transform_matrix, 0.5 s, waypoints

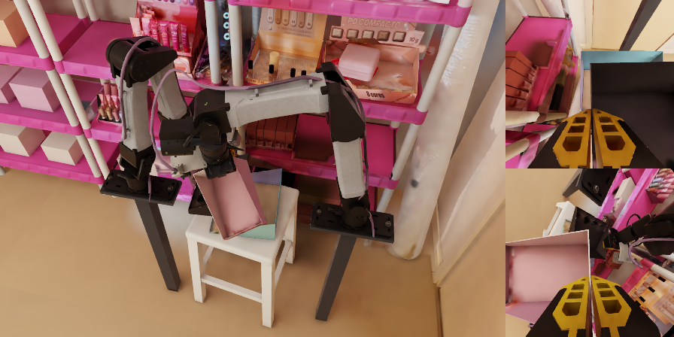R -19 54 358, 40 11 -91, 79 46 40, 2. L 177 74 156, 5 -73 -68, -100 -8 2, 2. Camera -631 -157 1085, 64 13 -76, 20 -98 0
right matrix: -0.462 0.794 0.395 -0.019 0.882 0.460 0.106 0.054 -0.098 0.398 -0.912 0.358; gripper: 0.002
left matrix: 0.071 -0.996 0.048 0.177 -0.673 -0.084 -0.735 0.074 0.736 0.020 -0.677 0.156; gripper: 0.002

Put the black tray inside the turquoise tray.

right matrix: -0.461 0.794 0.396 -0.019 0.882 0.459 0.104 0.053 -0.099 0.397 -0.912 0.358; gripper: 0.000
left matrix: 0.043 -0.998 0.053 0.184 -0.661 -0.068 -0.748 0.062 0.750 -0.003 -0.662 0.165; gripper: 0.000
